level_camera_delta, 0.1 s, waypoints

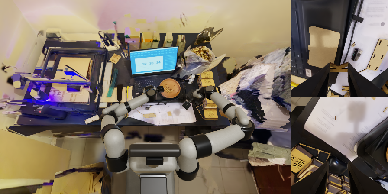R 314 1073 520, 0 100 3, -70 -2 71, 31. L 15 1113 581, 4 99 9, 27 8 -96, 28. Camera 1218, -1 88 47, 100 1 0

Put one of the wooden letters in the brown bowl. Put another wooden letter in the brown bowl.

R500500500500501500501 L588481548510507496472
